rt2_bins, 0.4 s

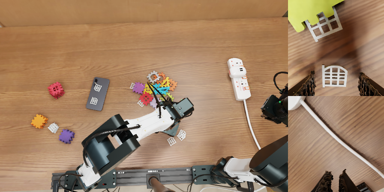R 202 -427 144, -1 1 -100, -67 -75 0, 6. L 196 -51 20, 2 -2 -100, -42 -91 0, 46. Camera 33 32 908, 33 0 -94, -4 -100 -1

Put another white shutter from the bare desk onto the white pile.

0 128 128 128 128 128 128 240 127 129 125 130 130 129 118
